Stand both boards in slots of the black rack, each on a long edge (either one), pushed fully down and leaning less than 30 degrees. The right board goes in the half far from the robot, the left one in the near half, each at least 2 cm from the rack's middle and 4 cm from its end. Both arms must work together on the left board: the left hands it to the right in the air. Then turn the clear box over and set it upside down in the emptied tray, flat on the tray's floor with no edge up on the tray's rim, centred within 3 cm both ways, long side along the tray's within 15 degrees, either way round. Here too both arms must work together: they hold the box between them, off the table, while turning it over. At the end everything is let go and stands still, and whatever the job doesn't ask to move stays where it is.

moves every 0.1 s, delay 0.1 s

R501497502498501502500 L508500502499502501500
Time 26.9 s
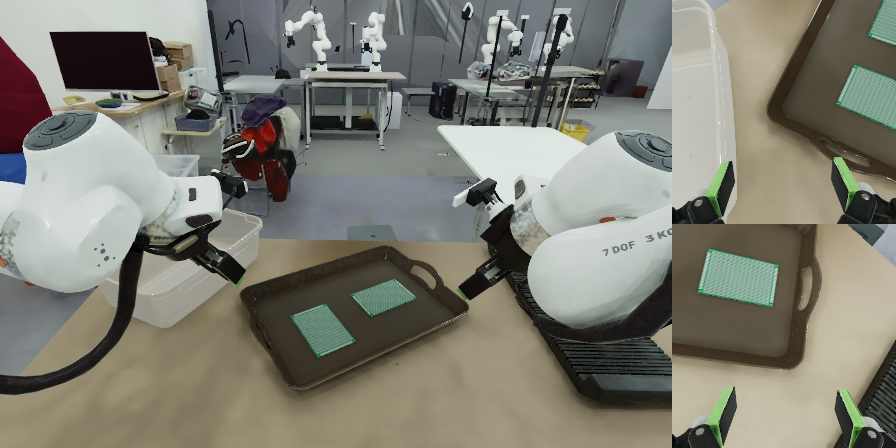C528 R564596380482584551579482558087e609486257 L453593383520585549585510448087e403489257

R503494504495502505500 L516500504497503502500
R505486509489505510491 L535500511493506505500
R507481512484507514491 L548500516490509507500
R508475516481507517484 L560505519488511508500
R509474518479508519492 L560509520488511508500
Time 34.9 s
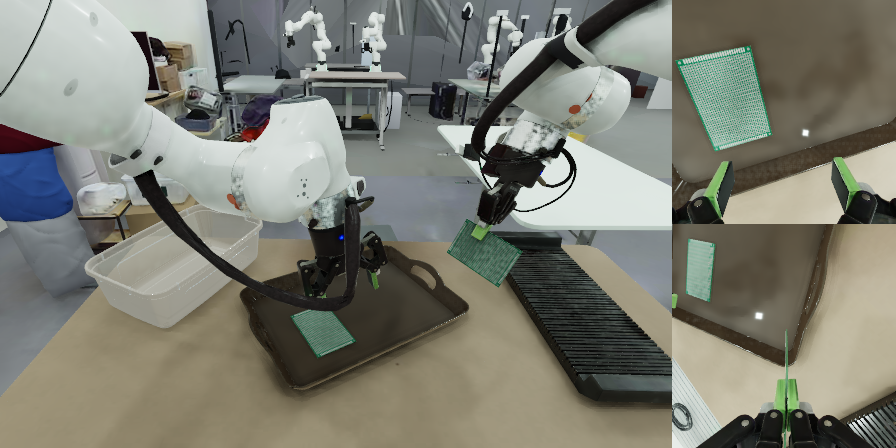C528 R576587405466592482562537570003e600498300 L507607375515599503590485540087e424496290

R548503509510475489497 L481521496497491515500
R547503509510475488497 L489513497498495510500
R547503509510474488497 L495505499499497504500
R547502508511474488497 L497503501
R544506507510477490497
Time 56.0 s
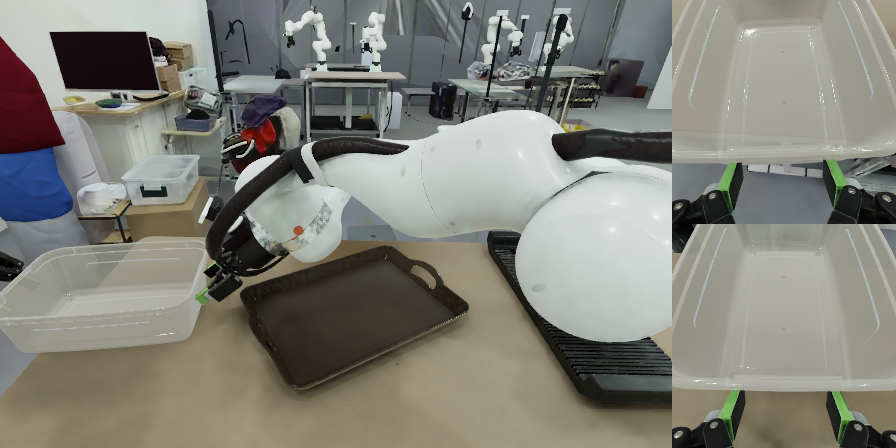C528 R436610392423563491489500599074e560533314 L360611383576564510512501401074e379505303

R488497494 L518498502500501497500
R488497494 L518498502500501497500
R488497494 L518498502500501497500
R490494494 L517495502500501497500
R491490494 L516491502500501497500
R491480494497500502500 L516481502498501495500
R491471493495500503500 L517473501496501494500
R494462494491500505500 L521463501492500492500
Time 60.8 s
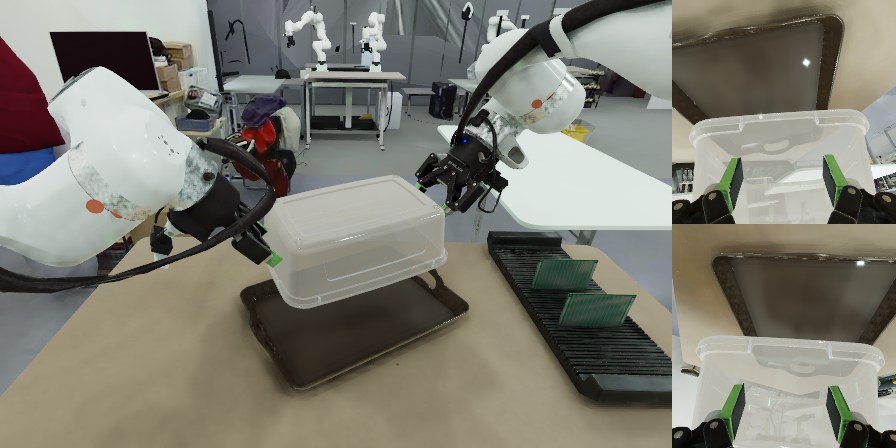C528 R546584416445581482544509410074e603505312 L476585383549581533456491589074e415490257

R484532489494496496500 L514530493494497498500
R483525489496497500500 L512522498498497498500
R484521490497498502500 L512517500500498498500
R485511490498498503500 L512508502501498498500
R484506490498499503500 L511503502501499498500
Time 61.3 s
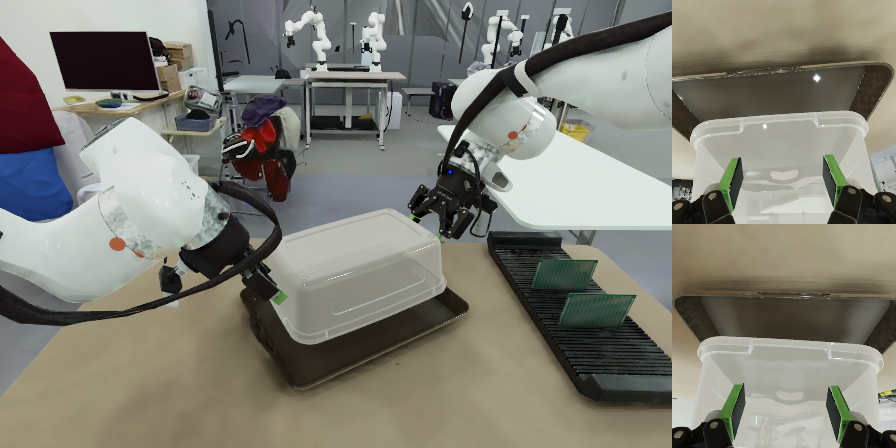C528 R545598415450583477547504412074e601510317 L477600379548583528453497588074e416490264

R484500491498499502500 L511496504502499498500
R485498490498499502500 L511495504502499498500
R485497490498499502500 L511494504
R485497490497499503500 L511493504
R485497490497499503500 L510493504
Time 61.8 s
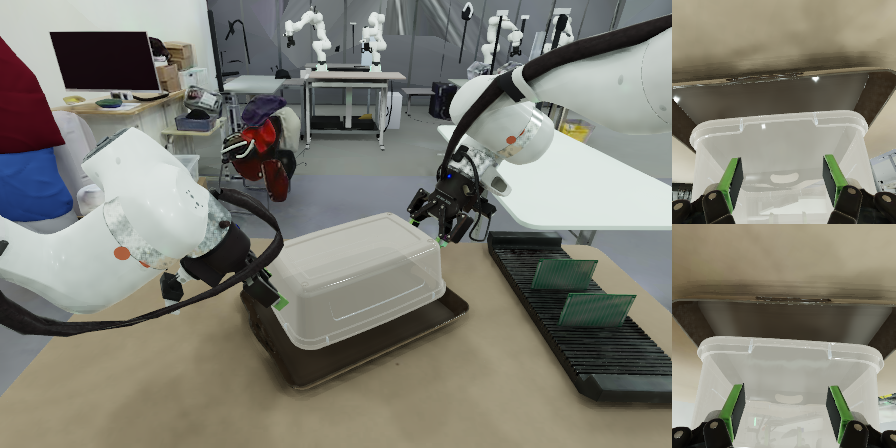C528 R545599415450584477548504412074e601510317 L477601379547583529453496588074e416490266

R485497490497499503500 L510493505
R485497490498499502500 L510493504
R485497490498499502500 L510493505
R484501490498499503500 L511497503
R484506489498499503500 L511502501
R484513488498498503500 L511509499501498498500
R484517488499498503500 L511513498502497498500
R484516488499498503500 L511512499502497498500
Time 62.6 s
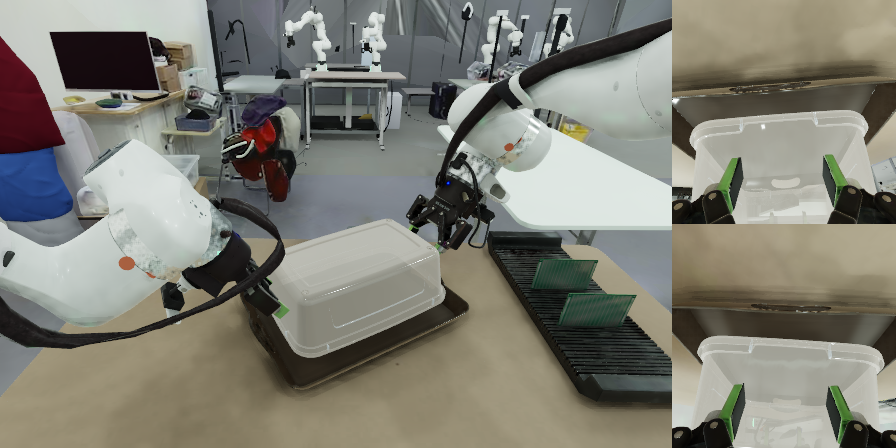C528 R545604414450583476549504413074e601511318 L477606377547583530451496587074e416490268

R484513489498498503500 L511509501502498498500
R484508490498499503500 L511504504
R485507491498499503500 L510503505
R488503492498499503500 L507499503
R490499493497499503500 L504499500
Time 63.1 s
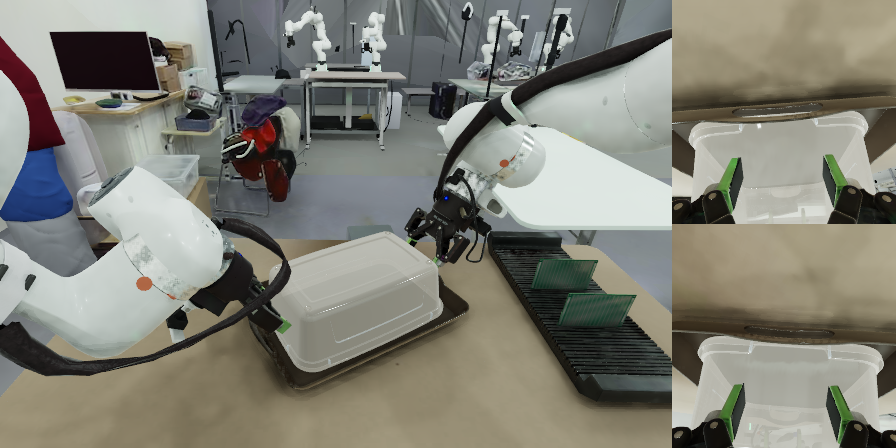C528 R545611414450584477550505413074e601513320 L478611376547582532450495587074e416490271

R495498496497499503500 L498500497
R501498499498499502500 L492500494
R506489503 L489490492
R512479506 L486480491
R512465504 L487466491
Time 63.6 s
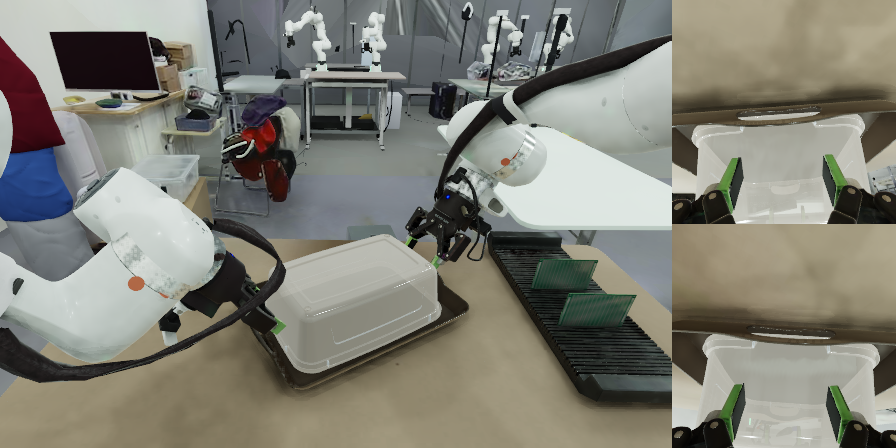C528 R547607416449582475550505414074e601513320 L475607374548581533450495586074e416490265

R511458503 L487459492
R508463502 L490464494
R507473502 L492475494
R503490500 L495492497
R500497499 L497498498
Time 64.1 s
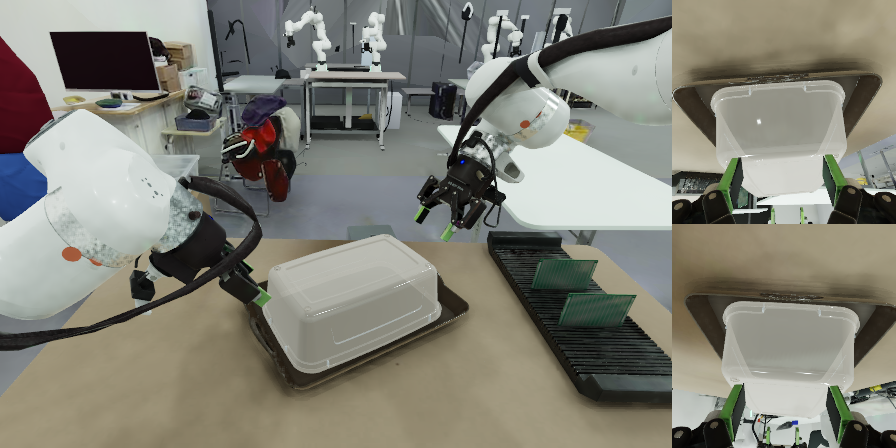C528 R551591418449582475550505414074e603511318 L471592372548581532450495587074e415491249

L498501499
hold
hold
hold
hold
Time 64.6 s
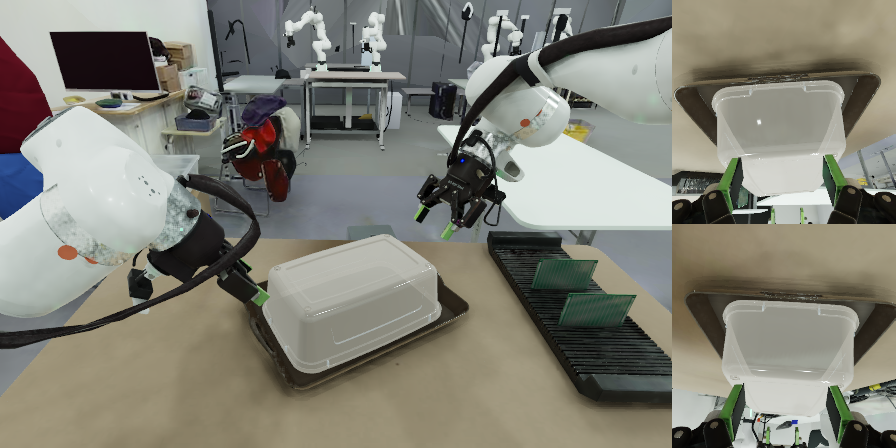C528 R550591417449582474550505414074e603511319 L471592372548582532450495586074e415491248

hold
hold
hold
hold
hold
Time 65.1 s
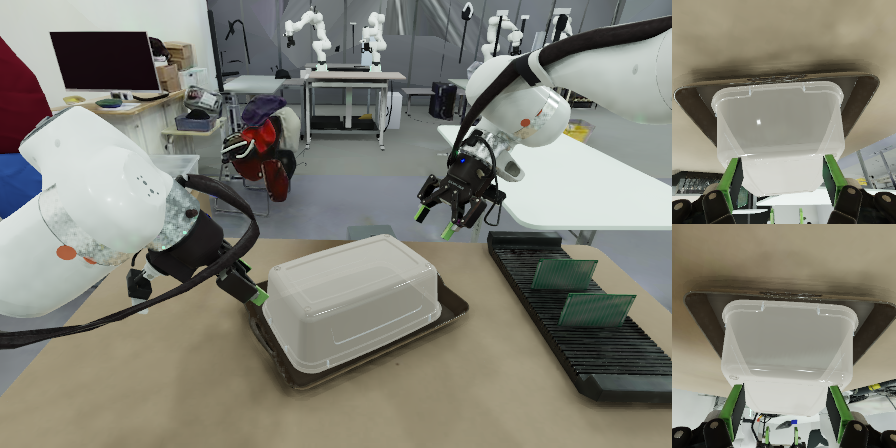C528 R550591417449582474550505414074e603511318 L470592371548582532450495586074e415491248

hold
hold
hold
hold
hold
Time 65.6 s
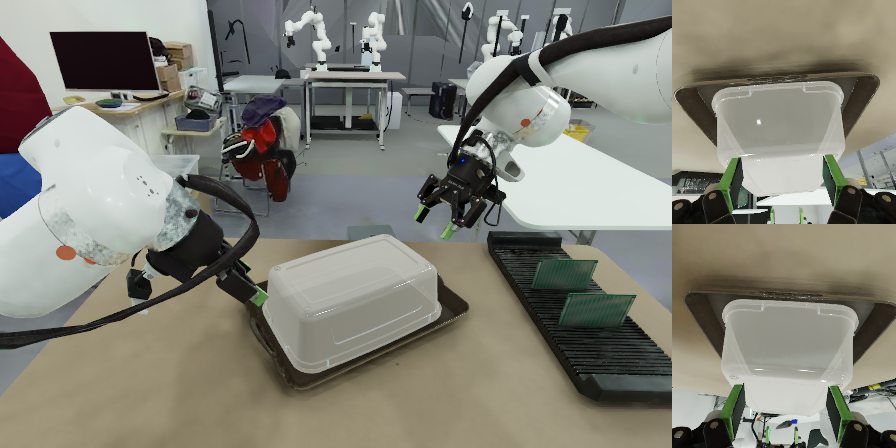C528 R550591417449582474550505414074e603511318 L470592371548582532450495586074e415491248

done
